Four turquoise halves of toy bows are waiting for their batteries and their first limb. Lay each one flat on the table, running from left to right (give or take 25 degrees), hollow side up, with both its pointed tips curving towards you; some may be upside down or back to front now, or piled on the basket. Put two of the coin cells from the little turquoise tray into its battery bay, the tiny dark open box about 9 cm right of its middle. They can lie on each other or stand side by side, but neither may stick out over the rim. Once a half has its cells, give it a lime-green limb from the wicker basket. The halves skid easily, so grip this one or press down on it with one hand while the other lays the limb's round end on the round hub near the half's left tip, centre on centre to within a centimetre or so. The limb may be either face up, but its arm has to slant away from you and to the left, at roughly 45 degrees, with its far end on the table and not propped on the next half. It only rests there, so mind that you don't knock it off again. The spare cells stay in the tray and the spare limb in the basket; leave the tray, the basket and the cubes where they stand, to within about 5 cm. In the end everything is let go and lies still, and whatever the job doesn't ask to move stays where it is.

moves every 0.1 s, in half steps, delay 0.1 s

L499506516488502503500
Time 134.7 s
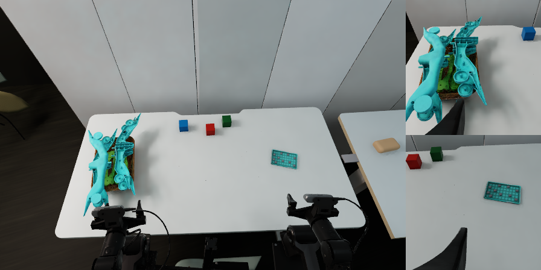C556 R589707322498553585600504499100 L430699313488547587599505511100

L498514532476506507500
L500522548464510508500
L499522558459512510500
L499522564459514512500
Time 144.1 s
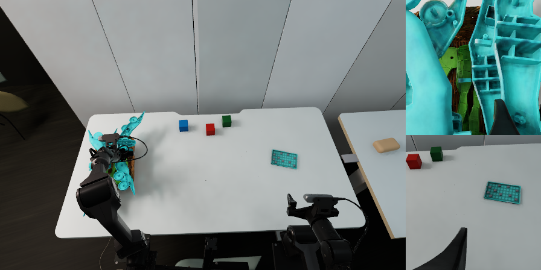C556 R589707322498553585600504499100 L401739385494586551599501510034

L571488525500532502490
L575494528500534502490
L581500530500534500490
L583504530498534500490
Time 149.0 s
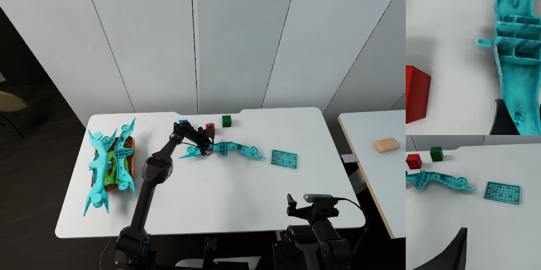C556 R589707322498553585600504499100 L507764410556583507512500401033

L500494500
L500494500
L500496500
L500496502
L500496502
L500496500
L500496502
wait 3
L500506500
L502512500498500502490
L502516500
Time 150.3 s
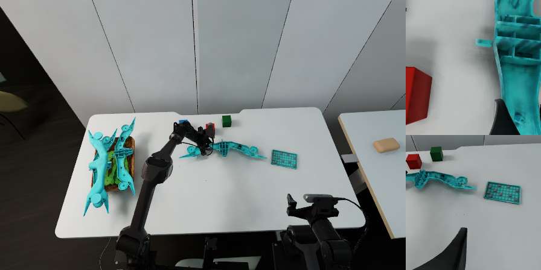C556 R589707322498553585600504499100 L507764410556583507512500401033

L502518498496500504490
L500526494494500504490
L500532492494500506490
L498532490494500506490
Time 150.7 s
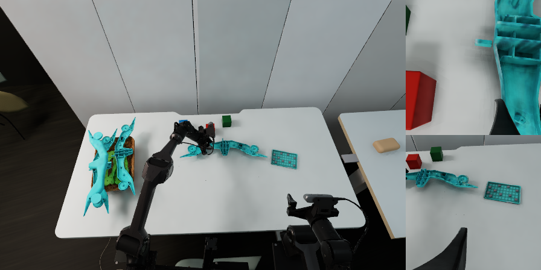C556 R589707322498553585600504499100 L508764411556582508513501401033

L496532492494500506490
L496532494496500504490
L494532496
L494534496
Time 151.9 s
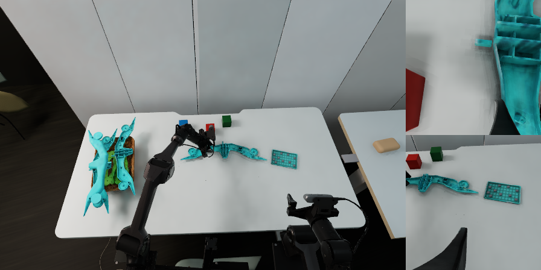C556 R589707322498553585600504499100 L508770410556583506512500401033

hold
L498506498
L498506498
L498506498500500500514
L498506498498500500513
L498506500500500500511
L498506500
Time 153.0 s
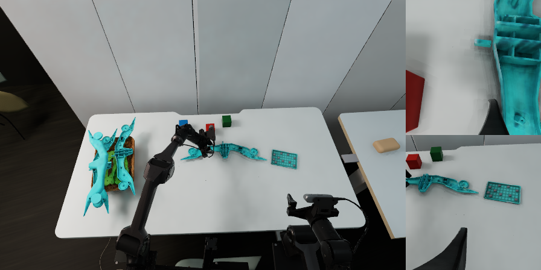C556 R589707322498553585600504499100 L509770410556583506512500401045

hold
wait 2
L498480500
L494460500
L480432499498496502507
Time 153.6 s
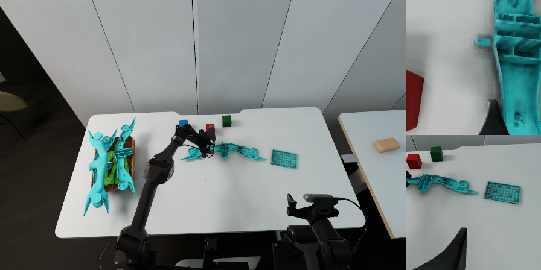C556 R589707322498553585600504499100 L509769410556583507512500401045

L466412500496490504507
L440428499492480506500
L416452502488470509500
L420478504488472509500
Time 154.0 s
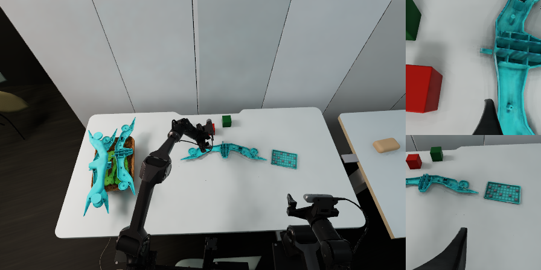C556 R589707322498553585600504499100 L504757411555583510518499402051

L418488504488468509500
L414486506490466510500
L426486506492470510500
L422482504492468510500
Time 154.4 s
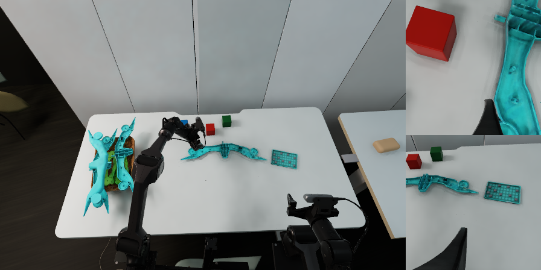C556 R589707322498553585600504499100 L492754411550586512534493406051

L416480502492464510500
L424484500492468508500
L420484498494466508500
L414484494494466510500
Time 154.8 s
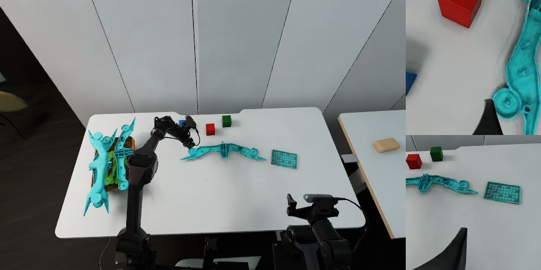C556 R589707322498553585600504499100 L481751411544588516550490414051

L424486492494470510500
L420484490494468508500
L417482486494464508500
L427484484494468508500
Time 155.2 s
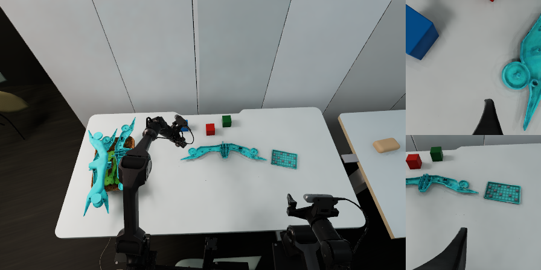C556 R589707322498553585600504499100 L471749409538590519562489422051

L423484482494466508500
L417484476494464508500
L427488476494468508500
L423486474496468508500
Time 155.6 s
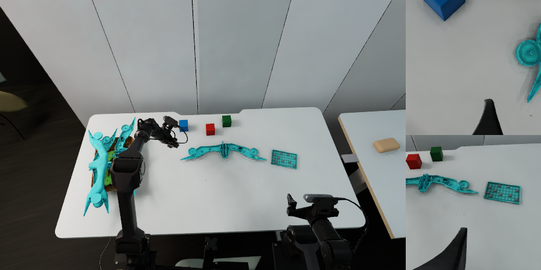C556 R589707322498553585600504499100 L458747405531593521577488438051

L419486472496466508500
L427488472496468508500
L421488470496466508500
L418490466496466508500
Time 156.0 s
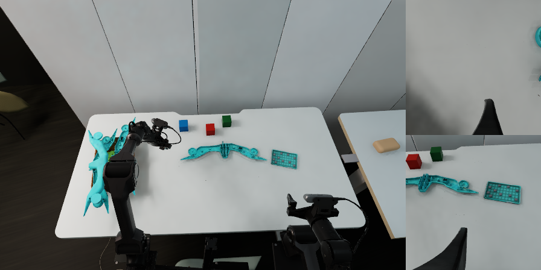C556 R589707322498553585600504499100 L447744400524594523587489452051

L423490468496468508500
L419490468496468508500
L418490466496466508500
L424492466496468506500
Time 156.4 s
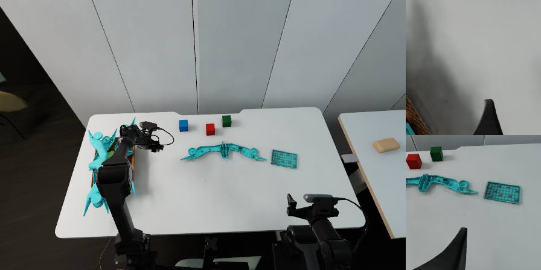C556 R589707322498553585600504499100 L436743395518595524594490468051

L420492464496466508500
L418492462496466508500
L422492464496468508500
L418492464496466508500
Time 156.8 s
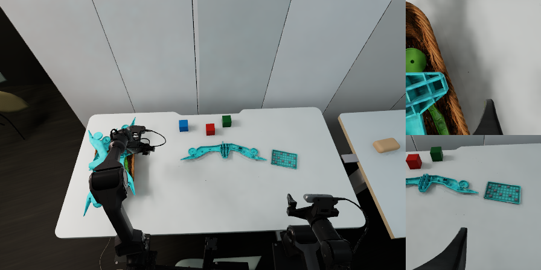C556 R589707322498553585600504499100 L424742388511597524599492486051

L416492462494466508500
L420492462496468508500
L426492464496470508500
L438494467496474506500
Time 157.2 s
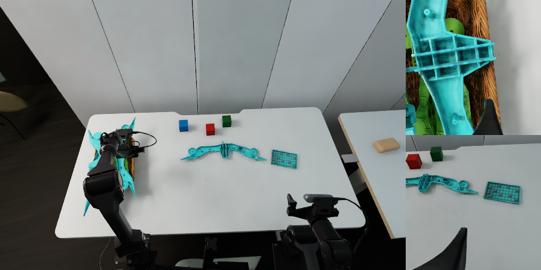C556 R589707322498553585600504499100 L413741384505597523600495502051

L445496471496478506500
L453496474496482506500
L461496478496484506500
L473496485496490504500
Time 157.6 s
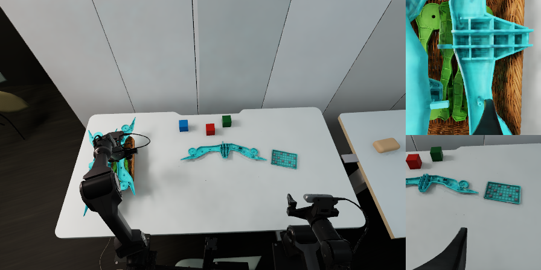C556 R589707322498553585600504499100 L405740379500598522599497516051

L477498485496492504500
L477496485496492504500
L477496485496492504500
L477496483496492502500
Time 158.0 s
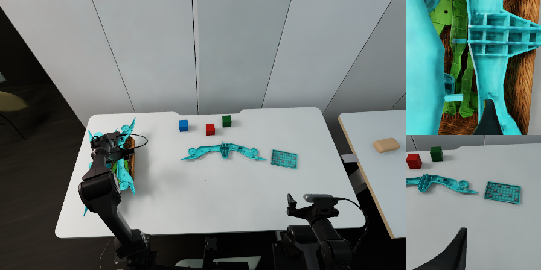C556 R589707322498553585600504499100 L402740378498598521598498520051

L477496483496492502500
L479498483496492502500
L485498487496494502500
L490498490496496502500
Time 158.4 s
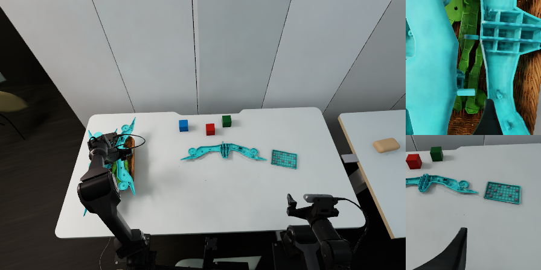C556 R589707322498553585600504499100 L399739377497598521597498524051

L492498490
L492498492
L492498492
L494498494
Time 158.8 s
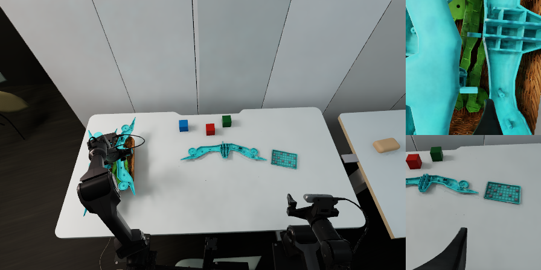C556 R589707322498553585600504499100 L399740376497598520597498525051

L496498496
hold
hold
hold
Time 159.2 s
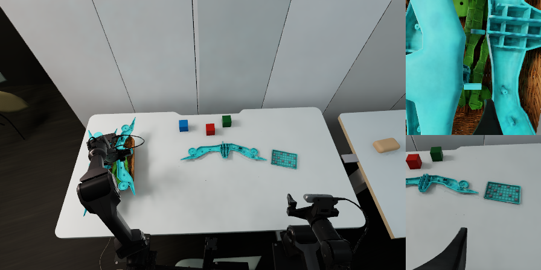C556 R589707322498553585600504499100 L398739376496598519597499525051

hold
L500506502
L498512502
L498516504
L498518504
L498524504
L496528504
L496530506
L496528506
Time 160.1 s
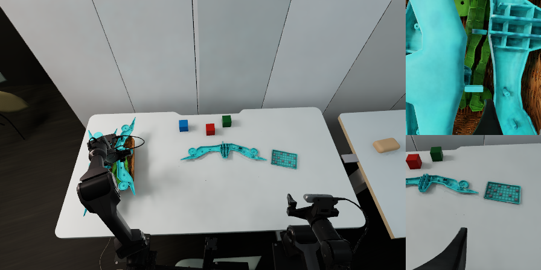C556 R589707322498553585600504499100 L398741376496598519597499526051

L498528506
L498530506
L498530506502500500500
L498528504
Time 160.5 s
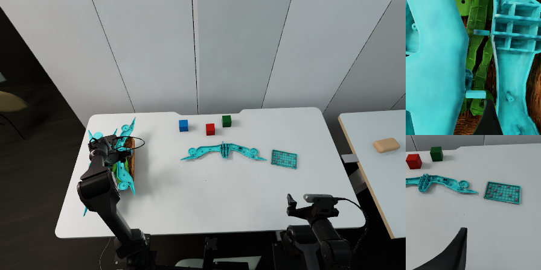C556 R589707322498553585600504499100 L397744376495598519597500526051

L500528504
L500528506
L500526506
L500528508
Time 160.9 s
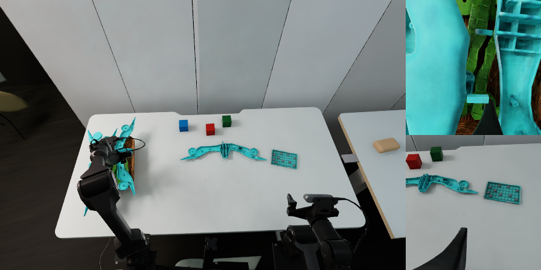C556 R589707322498553585600504499100 L397746376495598519596500526051

L502528508
L502526506
L502526506
L502528506
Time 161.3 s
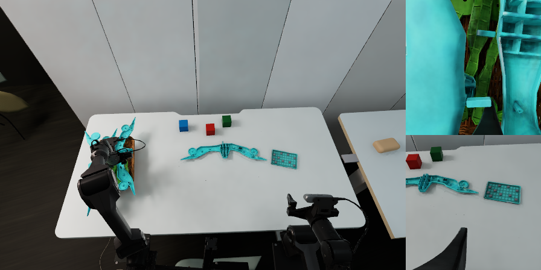C556 R589707322498553585600504499100 L396749377495598519596500526051

L502526508
L504526508
L504528508
L504524506
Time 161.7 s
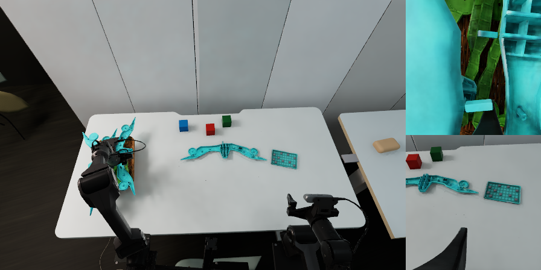C556 R589707322498553585600504499100 L396751377495598519596500526051

L504520504
L506516504
L506514504
L506514504
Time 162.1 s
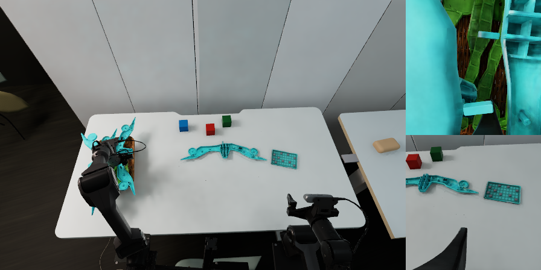C556 R589707322498553585600504499100 L396752378494598519596500526051

L504510502
L502506502
hold
hold
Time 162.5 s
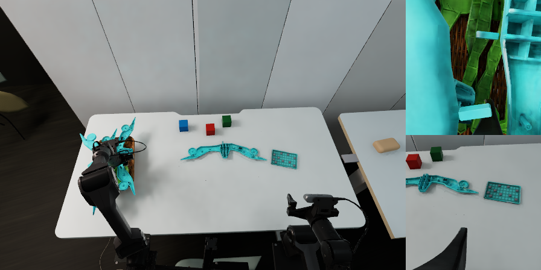C556 R589707322498553585600504499100 L396754378495598519597500526051

hold
hold
L500500500500500500460
L500500500500500500460
L500500500500500500462
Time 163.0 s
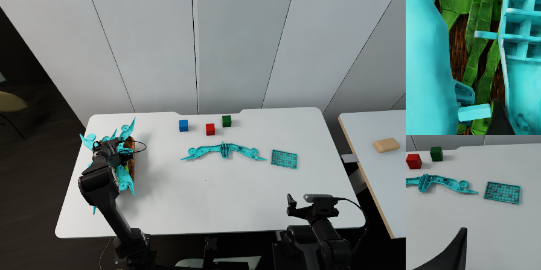C556 R589707322498553585600504499100 L396754378495598520597499526037

L500500500500500500465
L500500500500500500465
L500500500500500500465
L500480500
L500460500
L528448503500512500490
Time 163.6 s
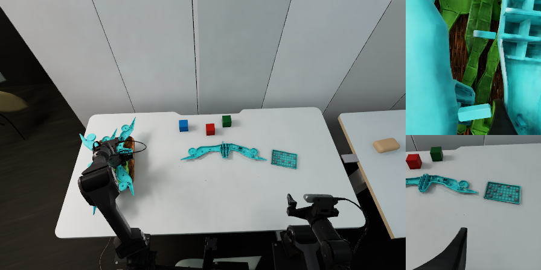C556 R589707322498553585600504499100 L396754378495598519597499526036

L554440511500524502490
L547454512502522502490
L559472515502528502490
L567484515502534502490
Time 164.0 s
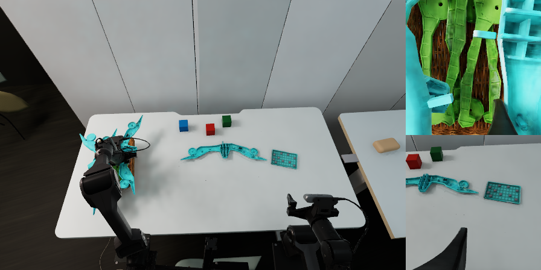C556 R589707322498553585600504499100 L403748379498598519598499517036

L563486515500530502490
L573490514500534502490
L579492514500536500490
L568492511500532500490
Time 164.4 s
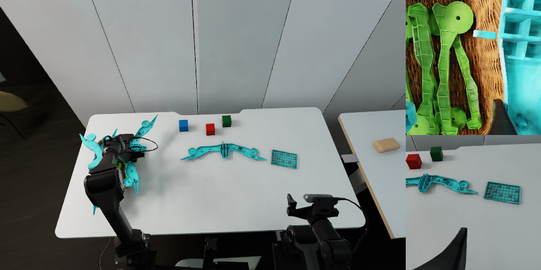C556 R589707322498553585600504499100 L413748381500598519600500500036

L574492512500532500490
L580494512500534500490
L570494511500530500490
L574496512500534500490
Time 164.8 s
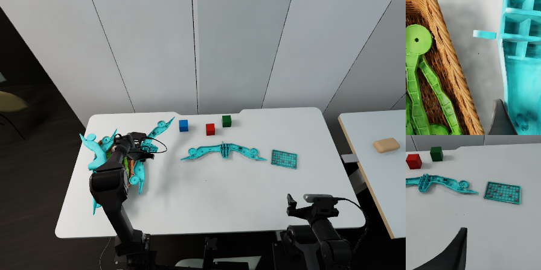C556 R589707322498553585600504499100 L424748383503598519598500482036

L577498514500536500490
L568498511500530500490
L572500511498532500490
L578500512498536500490
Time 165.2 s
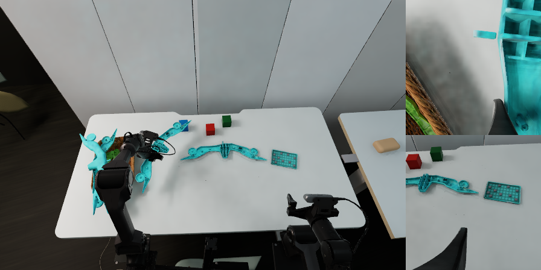C556 R589707322498553585600504499100 L435749385507598519593501464036

L568500511498532500490
L574500510500534500490
L578502510500536498490
L566500507500530498490
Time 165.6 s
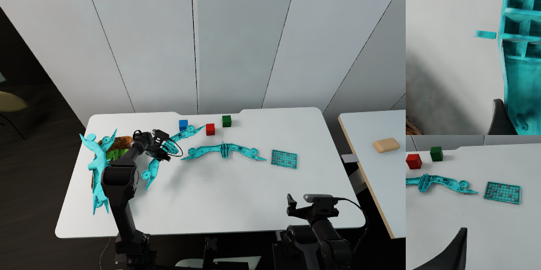C556 R589707322498553585600504499100 L446750387510598517585501448036

L572502505498532500490
L578502506498536500490
L566500505500532500490
L572502501500534500490
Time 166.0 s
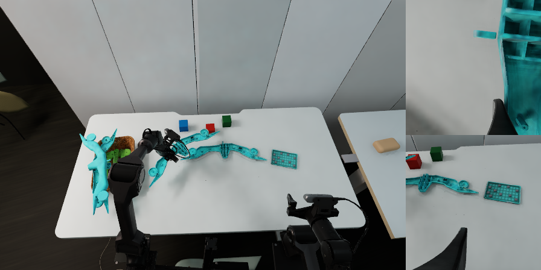C556 R589707322498553585600504499100 L457752388513598515574500433036

L578504500500536500490
L566502499500530500490
L572502493500532498490
L578504492500536498490
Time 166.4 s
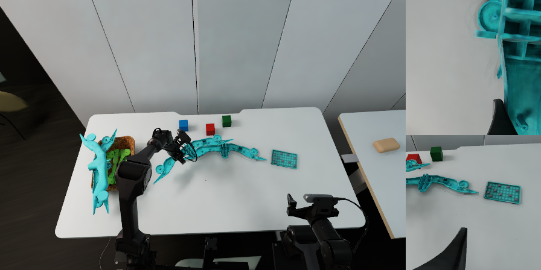C556 R589707322498553585600504499100 L467753389515598513561501421036

L568502493498530498490
L575502488498534500490
L579504484500536500490
L567502485500532500490
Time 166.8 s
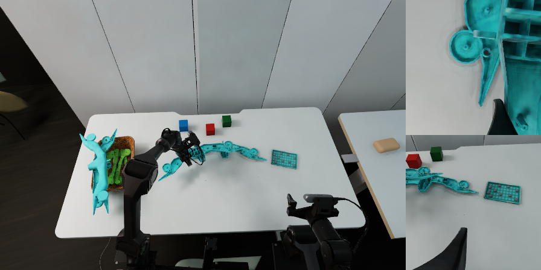C556 R589707322498553585600504499100 L478755388518598511547501412036

L573502483500534498490
L579504484500536498490
L569502485500530498490
L557516485498524500490
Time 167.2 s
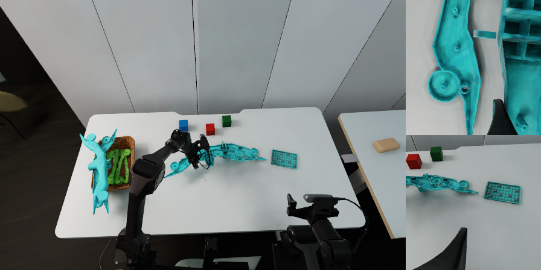C556 R589707322498553585600504499100 L489757387520598508529502404036

L543528488498518500490
L532530492498514500490
L522530495500510498490
L516524499
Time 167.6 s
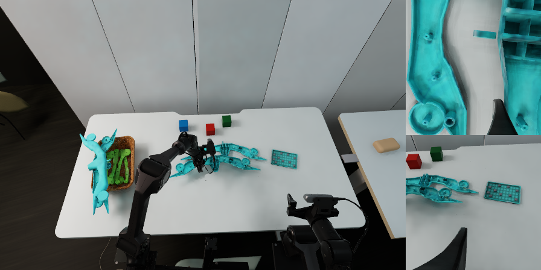C556 R589707322498553585600504499100 L495763384520598504520500402036

L512518505
L508516500
L506512498
L506512496
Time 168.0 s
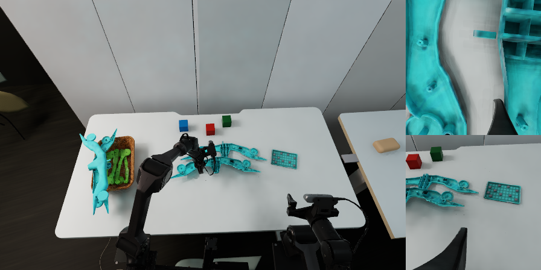C556 R589707322498553585600504499100 L496767385521598504518501402036

L506512498
L506514498
L506512498
L506506496
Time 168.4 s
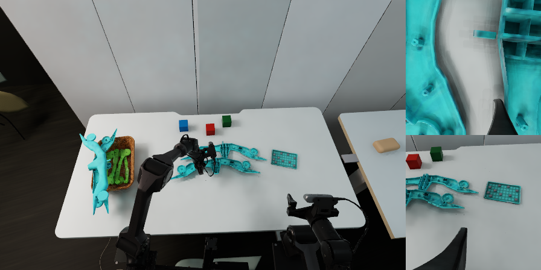C556 R589707322498553585600504499100 L496769385521598504518501402036

L506500496
L506496496
L506496496
L506496496
L506496498
